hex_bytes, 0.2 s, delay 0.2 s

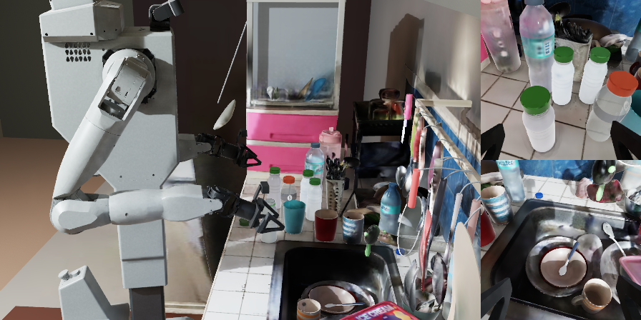R 118 760 1520, 91 40 11, 13 -1 -99, 89. L 63 731 2007, 93 35 12, 14 -3 -99, 89. Camera 960, 0 34 94, 100 0 0

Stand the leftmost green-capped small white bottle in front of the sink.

8008008008008008000227017948877598C982902F
